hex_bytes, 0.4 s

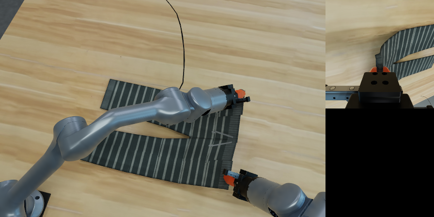R 182 770 120, -27 89 37, -91 -36 22, 12. L 240 776 377, 68 60 42, -71 68 17, 12. Camera 918, 0 92 39, 100 0 0

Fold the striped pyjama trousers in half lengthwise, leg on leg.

82270688789480B7CBFFF89D8078E8800800800FFF
